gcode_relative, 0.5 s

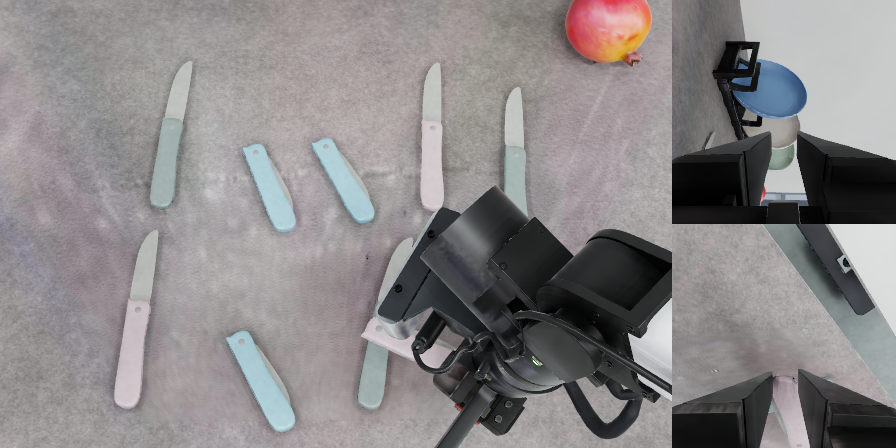R 170 -134 69, 10 12 -99, -78 63 -1, 19. L 359 282 140, 89 -45 -1, 1 1 100, 19. Camera 2 -15 723, 41 -2 -91, -1 -100 2

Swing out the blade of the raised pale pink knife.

T1 G91 G1 X8.5 Y1.9 Z17.6 A0.5 B0.4 C15.3 S0.0
T2 G91 G1 X-23.0 Y-61.7 Z-2.6 A-0.4 B-0.3 C-15.0 S17.3
